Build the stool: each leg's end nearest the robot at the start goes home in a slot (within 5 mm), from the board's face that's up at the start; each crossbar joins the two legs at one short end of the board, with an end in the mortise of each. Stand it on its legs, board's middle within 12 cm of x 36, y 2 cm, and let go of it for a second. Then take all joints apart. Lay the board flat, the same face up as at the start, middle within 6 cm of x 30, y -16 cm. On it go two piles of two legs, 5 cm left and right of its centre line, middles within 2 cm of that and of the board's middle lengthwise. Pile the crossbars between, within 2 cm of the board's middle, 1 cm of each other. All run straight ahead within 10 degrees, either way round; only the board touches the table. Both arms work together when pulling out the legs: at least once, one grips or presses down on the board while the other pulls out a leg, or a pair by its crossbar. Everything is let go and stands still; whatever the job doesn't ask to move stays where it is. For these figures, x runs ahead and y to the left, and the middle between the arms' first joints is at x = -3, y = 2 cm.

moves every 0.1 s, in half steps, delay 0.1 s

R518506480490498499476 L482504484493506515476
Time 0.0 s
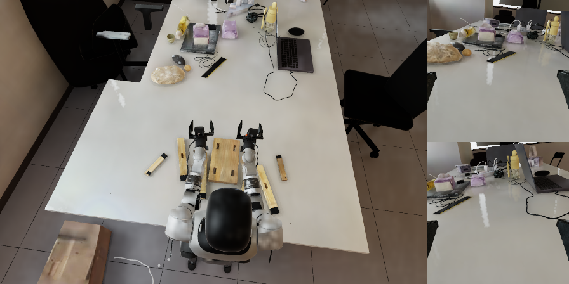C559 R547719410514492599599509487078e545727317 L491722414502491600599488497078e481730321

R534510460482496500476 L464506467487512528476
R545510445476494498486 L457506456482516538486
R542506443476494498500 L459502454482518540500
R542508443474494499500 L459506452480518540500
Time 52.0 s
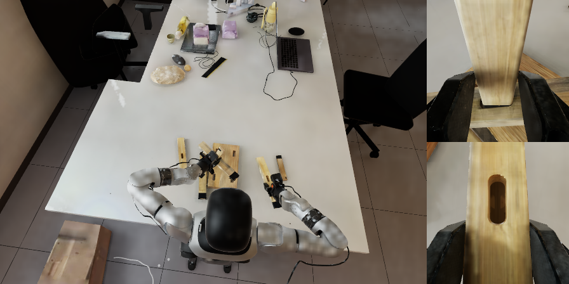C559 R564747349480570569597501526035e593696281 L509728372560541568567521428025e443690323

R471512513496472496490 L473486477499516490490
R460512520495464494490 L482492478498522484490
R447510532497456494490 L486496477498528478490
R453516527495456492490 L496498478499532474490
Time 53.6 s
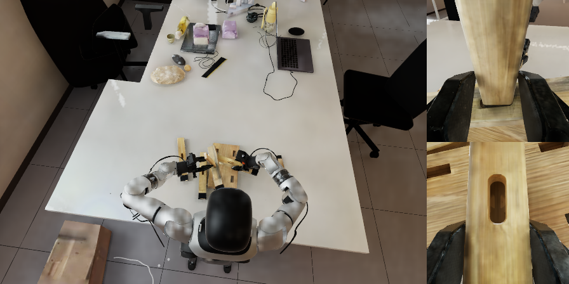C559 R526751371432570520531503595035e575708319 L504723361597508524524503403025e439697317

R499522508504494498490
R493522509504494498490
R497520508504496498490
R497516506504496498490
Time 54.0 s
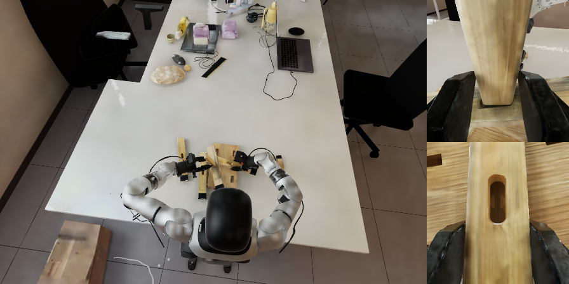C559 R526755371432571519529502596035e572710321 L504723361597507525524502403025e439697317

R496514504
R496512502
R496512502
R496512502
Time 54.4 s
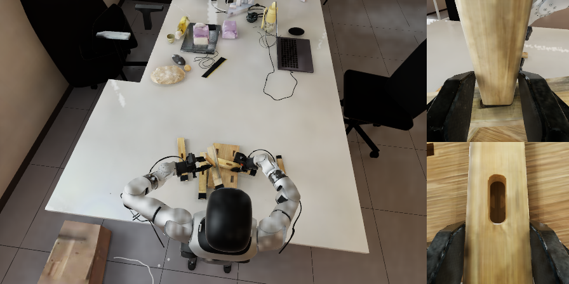C559 R526758371432570519528502596035e571711321 L504723361597507525524502403025e439697317

R496506504
R498502502
hold
hold
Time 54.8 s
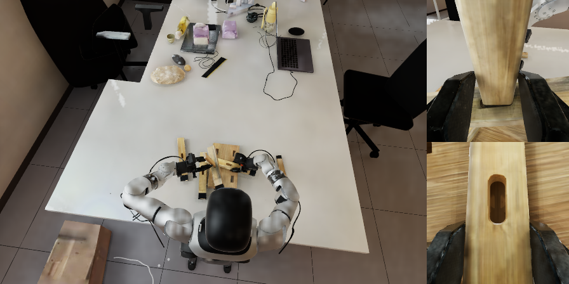C559 R526759372431570519528501596035e571712321 L504723361597507525524502403025e439697317

hold
hold
hold
hold
R500500500500500498523
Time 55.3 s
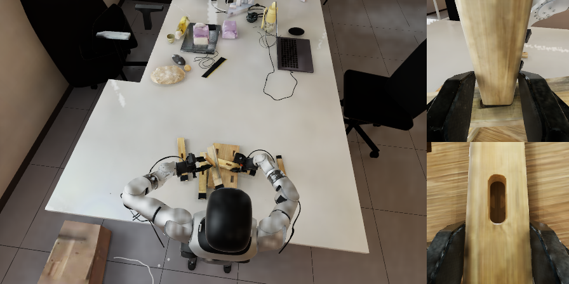C559 R526759372432570519527501596035e571712321 L504723361597507525524502403025e439697317

R500498500500500498523
R504478498500500500519
R512456499
R519430494503502508500
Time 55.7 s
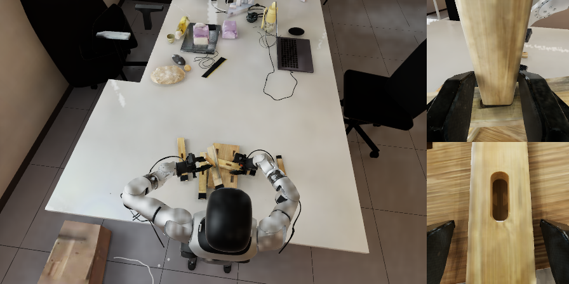C559 R527758371433572518527501596056e572711321 L504723361597507525524502403025e439697317

R519412490506502516500
R507426489506500517500
R511434485511504525500
R516436478514508535500
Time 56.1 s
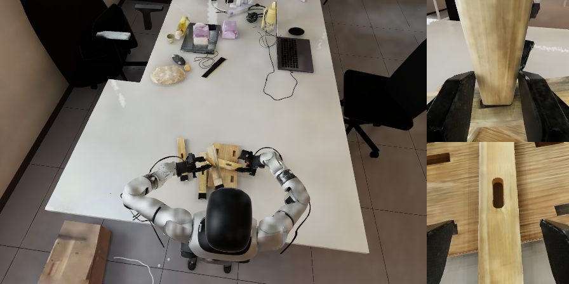C559 R531747369430568521529501596056e579707315 L504723361597507525524502403025e439697317

R526424475520512542500 L502500498
R520418476523510546500 L504500498
R518412478525510548500 L510500495500504498490
R524414477525512548500 L513500493500506496490
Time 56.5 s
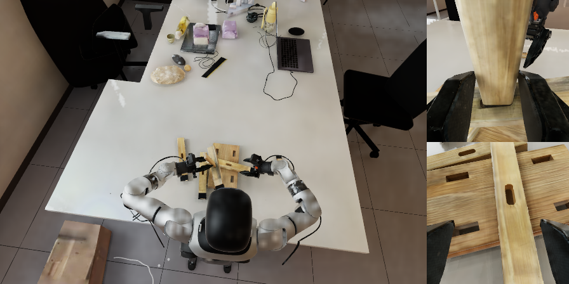C559 R537739363418548532537501593056e587708304 L504723361597507524524501403025e439697317

R526414477527512547500 L521500488499510494490
R528414479527514547500 L525498487501510492490
R528410479529514545500 L535498484501514490490
R532410479529514545500 L539496484503516488490
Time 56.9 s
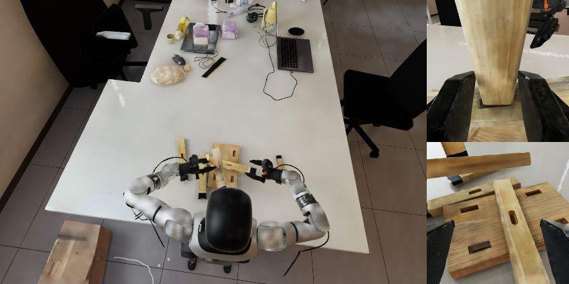C559 R541730358413526542543502590056e590708295 L508724359598503519519500402025e440699319

R522416478526508540500 L540496482503518486490
R512424479524502536500 L540494482503518486490
R484440482517486524500 L540494482503518486490
R462454484510474517500 L540494482503516486490
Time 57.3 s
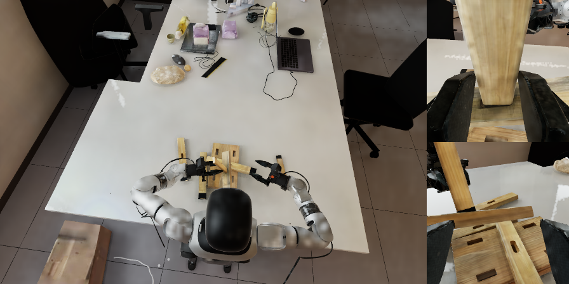C559 R543720354411502546546502589056e591709289 L516724355600495507507498400025e444704322

R446468485505466510500 L537494486503514486490
R448486485498468504500 L533494487503514488490
R457494488498472500500 L527494491503512490490
R475498493500484498500 L516496494501506494490
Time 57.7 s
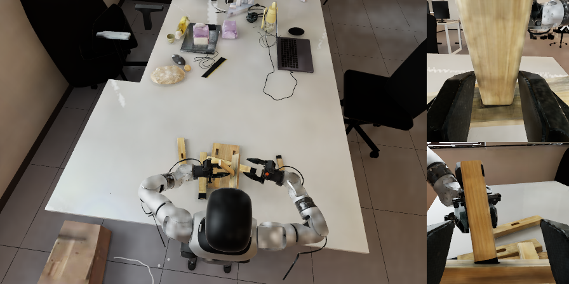C559 R534714352404494529529501596056e589711294 L523723352599487498497499400025e449709325

R481500494500488500500 L512496497501504494490
R481496494500488500500 L512494495501504494490
R479492496500486500500 L514494495501506494490
R483494496500488500500 L512494495502506496490
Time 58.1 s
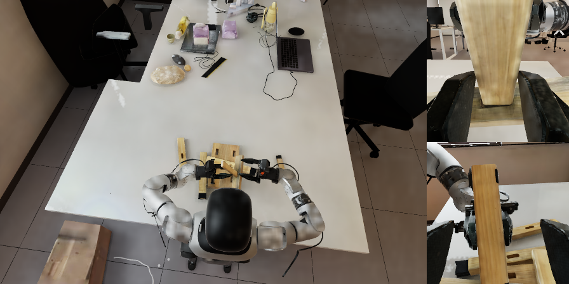C559 R529714351402495519519502598056e588712297 L525723351598484494494499400025e451711326

R488496497500490500500e491510511 L510496497
R488496497502492502500 L510496497502504496490
R490492499504492500500 L512494497502504496490
R492490499504492500500 L512494497502504496490
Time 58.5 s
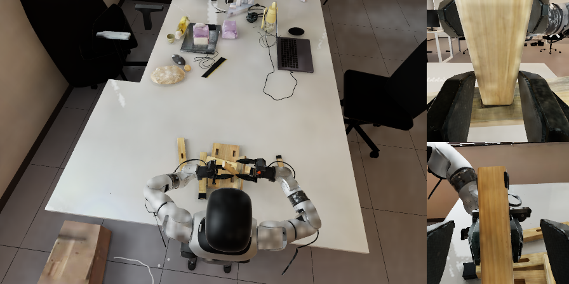C559 R525714350401495513513503599056e586714300 L527723350598482492491499400025e452712327

R496490500 L506494499
R500496500 L504494500
R502496500 L502494500
R502494500 L502494500
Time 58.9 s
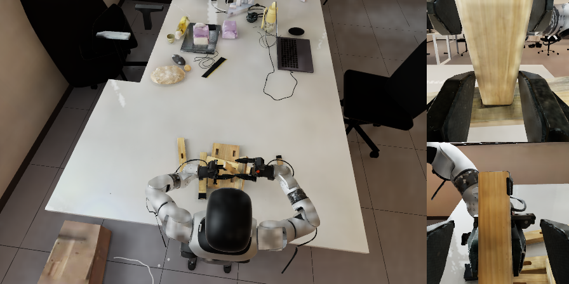C559 R524714350401496510510502600056e586714302 L528723350598481491491499400025e453712327

R504494500 L502494500
R504494500 L502496500
R502494500
R502494502
R502494502
R502496500
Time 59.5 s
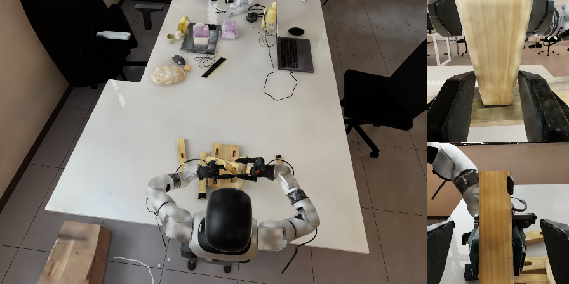C559 R524713350401496510509502600056e586714302 L528723350598481491490500400025e453712327

hold
hold
hold
R488504501
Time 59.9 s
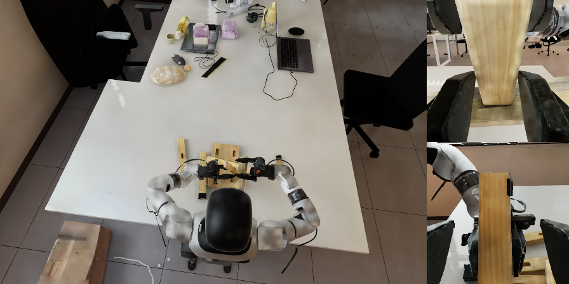C559 R525713350401495510510501600056e586714302 L528723350598481491490500400025e454712327

R476506502
R470510501
R478510498
R482510498
R482508500
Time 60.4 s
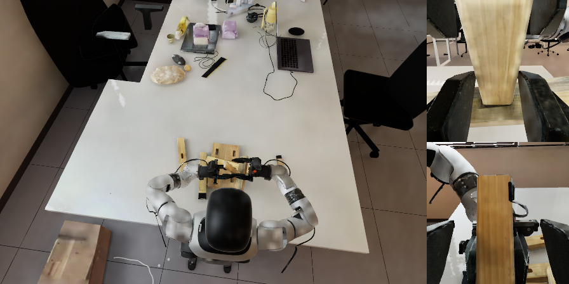C559 R521713350401494510510501600056e584715303 L528723350598481490490500400025e454712327

R480510500
R480510500
R480510498
R482508498
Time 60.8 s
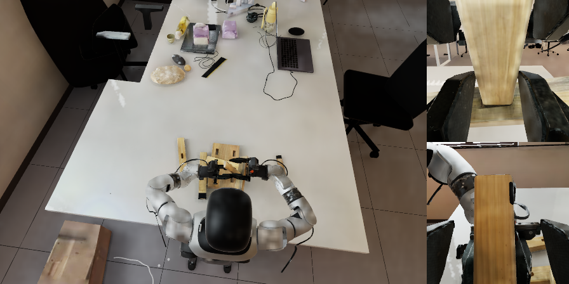C559 R518714350401494510510501599056e584716303 L528723350598481490490500400025e454712327

R486508497
R492506499
R494504499
R496504498
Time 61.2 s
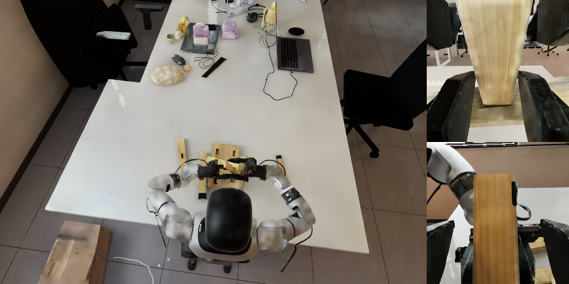C559 R517714350401494510510501600056e583716304 L528723350598481490490500400025e454712327

R496504498
R496504498
R496504498
hold
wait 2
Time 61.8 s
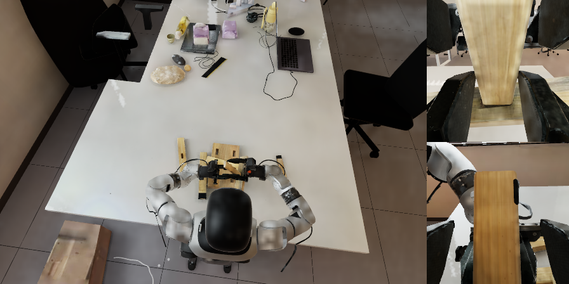C559 R516715350401495509509501600056e583716304 L528723350598481490490500400025e454712327

hold
R500500500500500502460
R500500500500500502460
R500500500500500500460
R502500502500502500476
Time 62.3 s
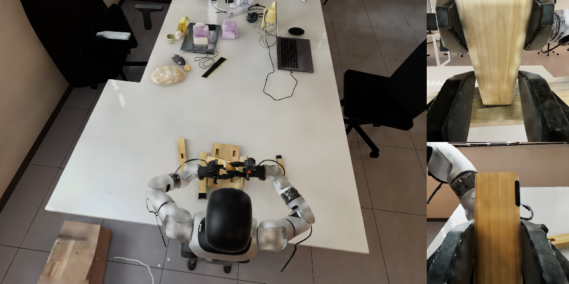C559 R516715350401494509509501600026e583717304 L528723350598481490490500400025e454712327

R502502502500500500476
R502500502500500500476
hold
hold
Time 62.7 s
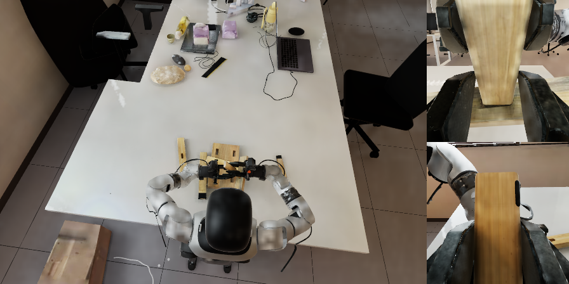C559 R516715350401494509509501600026e583717304 L528723350598481491490500400025e454712327

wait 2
L498500500500500500540
L498500500500500500540
L500500500498500500540
L500502502498500500526
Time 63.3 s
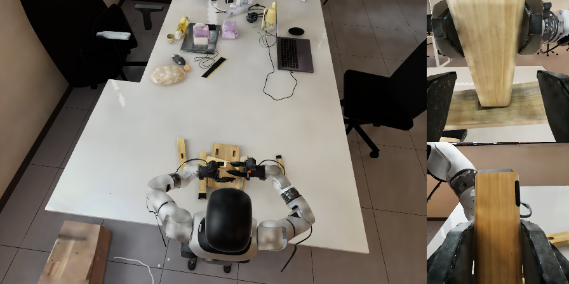C559 R517715350401495509509501600026e583716304 L528723350598480490490501401058e454712327

L500502502498500500511
hold
hold
hold
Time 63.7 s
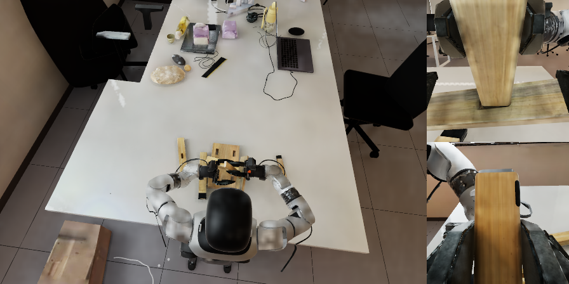C559 R517715350401495509509501600026e583716304 L528723350598480490490500401076e454712327

hold
L496502500
L492502499
L480504502
L470508503
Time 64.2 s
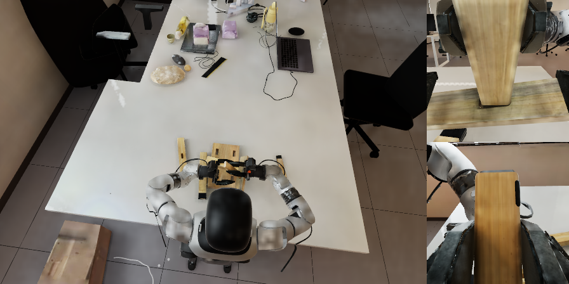C559 R516715350401495509509501600026e583716304 L527723350597480489489500401076e453712327

R500500500502502500490 L455510511500496502500
R500500500504504498490 L445512514500492502500
R500502504513508493490 L440514518500488504500
R503504508523514488490 L438516522498486504500
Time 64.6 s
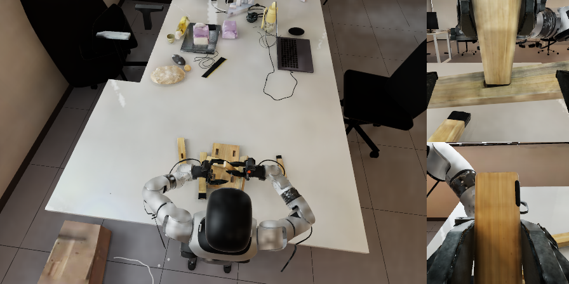C559 R516715350401495510510500599026e583716304 L520725351598481492491499400076e450712325

R505506512533518485490 L437518531499482506500
R505506512536520482490 L439518536497478508500
R505504514538520480490 L440518538497474510500
R505504512538522480490 L440520538497474510500
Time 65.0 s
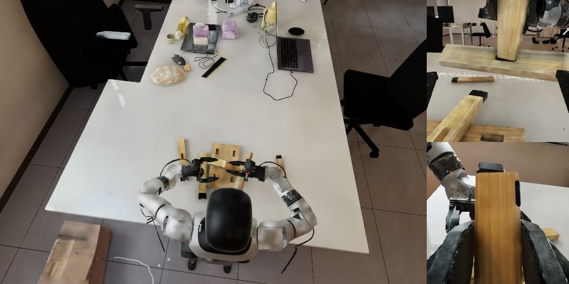C559 R517716352402503521520479596026e584716302 L508728357599486504504498400076e446711321

R505504512538522480490 L440522540497472510500
R505504512538520480490 L440522542497472510500
R505502514538520476490 L438522541497472512500
R505504514538518474490 L438522541497472512500
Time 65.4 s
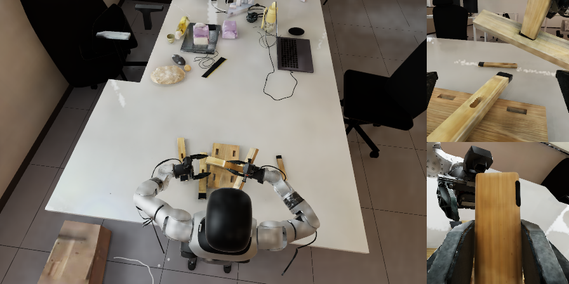C559 R517716354406507533527459587026e586715300 L500730363598491517517497402076e444711319

R505506514535518472490 L436522541497472512500
R506510516533518470490 L436522543497472512500e490508483
R507512513533520468490 L434522543495472513500e492510483
R505512514531518469490 L436522541497472514500
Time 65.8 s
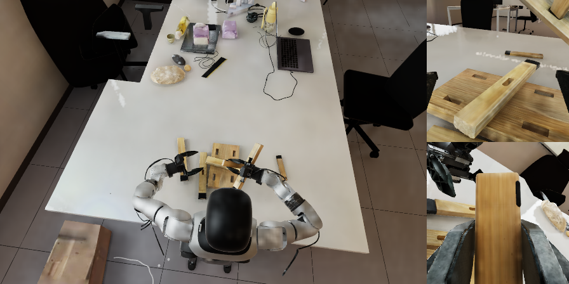C559 R518717357412513545527438573026e587713299 L490734369594496533533496406076e443711318

R505510514531518469490 L440520540497474514500
R506512516531518467490 L438524539497472514500
R508514515531516465490 L439524536495472513500
R508514515528516463490 L441522534495474511500
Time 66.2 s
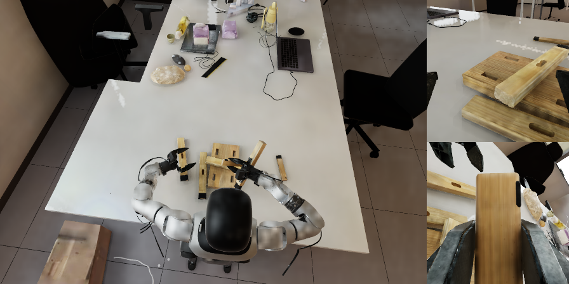C559 R518718359419520556521421558026e588712299 L481737376589504546546499411076e443712317

R510514515526516461490 L451520529495478509500
R510514517524516459490 L458518524497482508500
R512516517524516459490 L469510515499488506500
R512518517524516459490 L477508510498492504500
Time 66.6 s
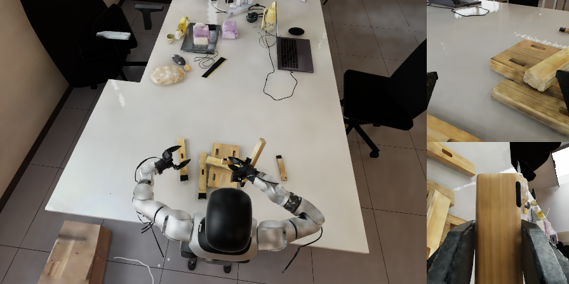C559 R519720362431528566504409542026e587710302 L473740381582509557557499418076e443713317

R510516515524514457490 L484504506498494504500
R510516517522514458490 L490504503
R512516517520514456490 L492502501
R512518517518512456490 L492504499
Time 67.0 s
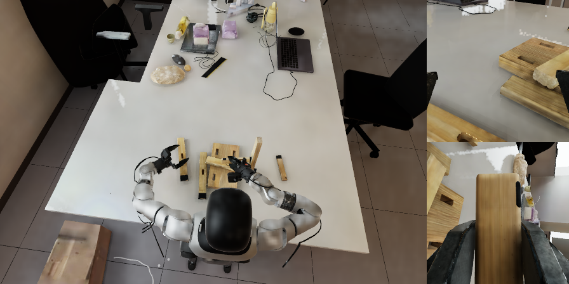C559 R520722364441534573486407533026e586709306 L472740382580509559559499419076e444713317

R512518517515510454490 L492504499e499506494
R512520517513510454490 L492504499e499506494
R514520517513512454490e475500533 L492502501
R516520518513512454490e475502531
